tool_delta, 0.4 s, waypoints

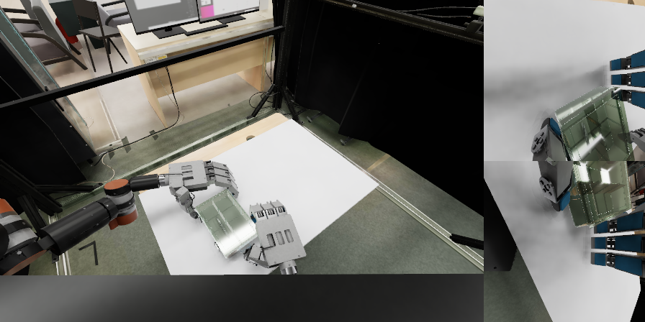R 39 675 241, -10 99 14, -35 10 -93, 61, tips -99 -55 142, -117 -137 144, -85 -146 139, -58 -161 136. L -134 673 364, 1 100 -6, 70 4 71, 126, tips -102 36 147, -145 187 137, -115 203 136, -84 216 135. Base. Head 0 50. Camera 701, -1 77 64, 100 1 0

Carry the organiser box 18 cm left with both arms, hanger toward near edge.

R500500500500500500531t500502501i495493501m490485503r491484503 L500500500500500500516i495508496m495508496r495508497 E500500
